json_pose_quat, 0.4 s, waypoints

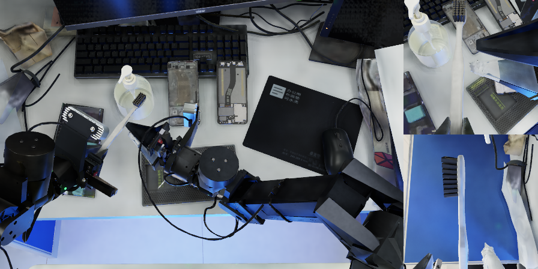R 292 108 189, 54 84 0, 0 0 -100, 40. L 256 167 193, 63 -40 -66, -53 -84 0, 10. Camera -2 -4 866, 39 -2 -92, -1 -100 1
{"right": {"position": [0.292, 0.108, 0.189], "rotation": [0.679, -0.678, 0.200, -0.197], "gripper": 0.040}, "left": {"position": [0.256, 0.167, 0.193], "rotation": [0.116, 0.875, -0.253, 0.396], "gripper": 0.010}}

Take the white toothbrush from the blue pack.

{"right": {"position": [0.312, 0.141, 0.189], "rotation": [0.670, -0.689, 0.200, -0.191]}, "left": {"gripper": 0.000}}
